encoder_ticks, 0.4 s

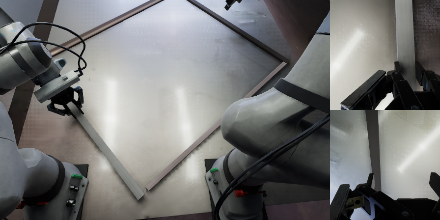R joints -31 39 23 -88 1 137 -54, 746 -410 144, 24 20 -95, -63 78 1, 88. L joints -64 4 67 -163 -31 141 -7, 255 268 24, -32 -29 -90, -63 78 -3, 28. Camera -124 -38 706, 49 -4 -87, -5 -100 2
1700,2497,2305,1042,2064,3604,1432,88,1321,2089,2807,191,1700,3649,1967,28

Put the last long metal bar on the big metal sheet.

1700,2497,2305,1042,2064,3604,1432,88,1329,2151,2768,219,1643,3628,1989,0
